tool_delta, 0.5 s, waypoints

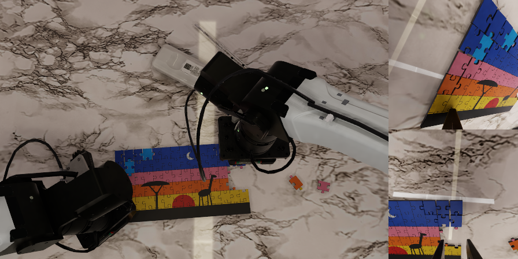R 95 813 233, -6 100 -1, 100 6 5, 23. L -89 843 147, 44 88 19, 72 -47 51, 0. Camera 859, 2 95 32, 100 -2 0

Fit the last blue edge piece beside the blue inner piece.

R498497487499499474500 L501492502504500500500
